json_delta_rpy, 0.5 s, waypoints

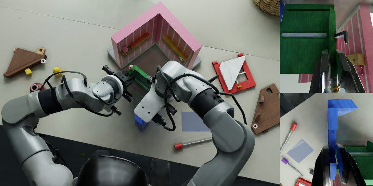R 256 -41 132, -22 12 -97, 48 88 0, 10. L 333 48 118, 63 -34 -70, 48 88 2, 10. Camera 77 -32 936, 25 5 -97, 20 -98 0

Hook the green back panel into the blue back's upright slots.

{"right": {"position": {"x": -2.4, "y": 1.6, "z": 0.3}, "rotation": {"roll": 0.2, "pitch": 0.4, "yaw": 0.4}, "grip": 0.00}, "left": {"position": {"x": -6.2, "y": -9.5, "z": -2.0}, "rotation": {"roll": 0.1, "pitch": 0.4, "yaw": -0.5}, "grip": 0.00}}
